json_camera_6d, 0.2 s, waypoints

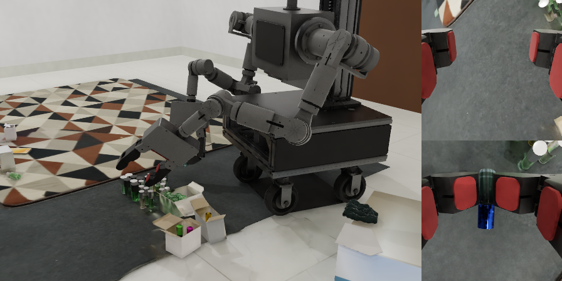R -116 110 2169, -9 100 0, -97 -9 24, 2. L -285 119 1774, -64 50 58, 76 54 37, 106. Camera 947, 0 -94 -34
{"right": {"position": [-0.116, 0.110, 2.169], "rotation": [-0.238, -0.026, -0.971, -0.967, -0.090, 0.240], "gripper": 0.002}, "left": {"position": [-0.285, 0.119, 1.774], "rotation": [0.128, -0.681, 0.721, 0.756, 0.537, 0.373], "gripper": 0.106}}

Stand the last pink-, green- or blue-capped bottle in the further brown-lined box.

{"right": {"position": [-0.114, 0.111, 2.171], "rotation": [-0.245, -0.024, -0.969, -0.965, -0.089, 0.246], "gripper": 0.000}, "left": {"position": [-0.284, 0.122, 1.772], "rotation": [0.129, -0.680, 0.722, 0.755, 0.539, 0.372], "gripper": 0.106}}
